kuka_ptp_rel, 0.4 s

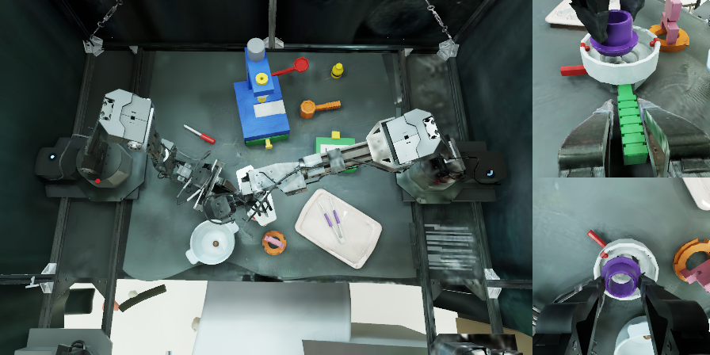R joints 12 35 -23 0 75 -11, -110 33 69, 0 2 -100, -91 -41 -1, 34. L joints -4 32 63 17 -81 2, -94 93 16, -37 -90 -25, -93 38 0, 16. Camera -300 20 983, 27 -1 -96, 1 -100 1

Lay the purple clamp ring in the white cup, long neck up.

R: PTP_REL {A1 0.01, A2 0.57, A3 0.62, A4 -0.01, A5 -1.14, A6 0.02}
R: GRIP(0.0)
L: GRIP(0.0)
